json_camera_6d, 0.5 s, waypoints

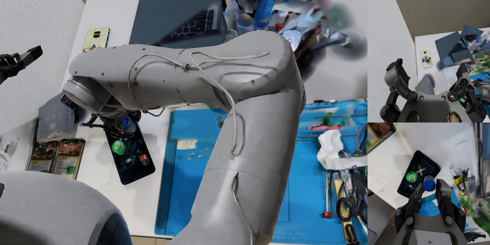R -140 0 910, 6 31 95, 50 -83 23, 31. L -363 -169 831, 37 -70 62, 91 14 -39, 121. Camera 820, -27 -42 -86
{"right": {"position": [-0.140, 0.000, 0.910], "rotation": [-0.862, -0.462, 0.208, 0.503, -0.832, 0.235], "gripper": 0.031}, "left": {"position": [-0.363, -0.169, 0.831], "rotation": [-0.183, -0.705, -0.685, 0.912, 0.139, -0.387], "gripper": 0.121}}

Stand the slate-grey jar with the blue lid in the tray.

{"right": {"position": [-0.152, -0.010, 0.915], "rotation": [-0.862, -0.465, 0.204, 0.504, -0.830, 0.238], "gripper": 0.020}, "left": {"position": [-0.363, -0.169, 0.831], "rotation": [-0.183, -0.706, -0.684, 0.912, 0.139, -0.387], "gripper": 0.121}}
